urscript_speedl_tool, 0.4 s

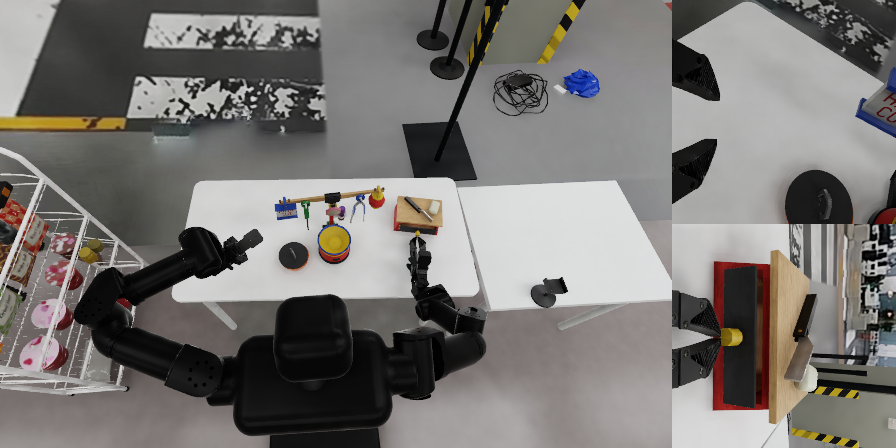R 363 1350 683, 12 26 96, 99 0 -12, 2. L -340 1158 550, -3 82 57, 54 50 -68, 35. Camera 1395, 1 87 49, 100 -1 0

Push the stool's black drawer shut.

speedl(in_tool([0.006, 0.001, 0.023, 0.00, 0.00, 0.00]), a=5) # right
rq_move(250) # right
speedl(in_tool([0.000, 0.000, 0.000, 0.00, 0.00, 0.00]), a=5) # left
rq_move(143) # left
